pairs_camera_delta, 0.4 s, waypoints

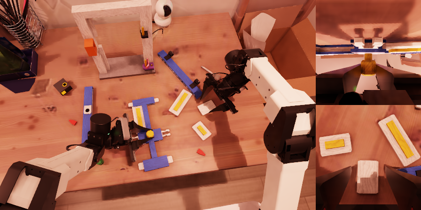R 186 -2 766, -47 54 70, -45 -83 33, 58. L -30 106 728, 91 -6 42, -22 -90 36, 26. Camera 752, 0 -40 -91

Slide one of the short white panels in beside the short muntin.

R: position x=+3 y=+5 z=+10 rotation rx=-1.4 ry=+1.9 rz=+0.9 grip=+1 | L: position x=-1 y=+12 z=+10 rotation rx=-2.7 ry=-1.5 rz=+0.1 grip=-26
